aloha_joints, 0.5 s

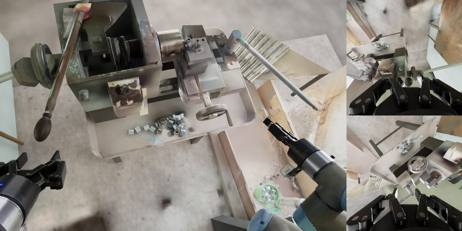R joints 47 -132 153 -157 -51 11, 426 -283 1063, 83 10 -54, 29 76 58, 58. L joints 86 -117 111 -123 -96 8, 449 377 1234, 61 -14 -78, 22 97 0, 63. Camera 315 190 1795, 27 -20 -94, -26 -96 13
[1.507, -2.039, 1.940, -2.155, -1.680, 0.135, 0.72, 0.823, -2.296, 2.667, -2.734, -0.886, 0.200, 0.66]

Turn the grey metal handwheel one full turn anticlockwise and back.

[1.541, -2.005, 1.941, -2.219, -1.731, 0.189, 0.71, 0.936, -2.059, 2.776, -3.252, -0.951, 0.474, 0.66]
